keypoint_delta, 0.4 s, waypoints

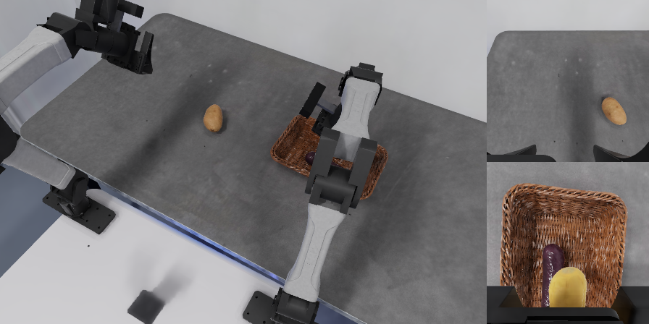R 257 784 623, -19 95 23, 47 -12 88, 34. L -275 653 784, 35 67 65, 87 2 -49, 74. Camera 895, 0 81 59, 100 0 0

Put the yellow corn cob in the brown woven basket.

R540527508514494541483501480 L500500500500500500500500500
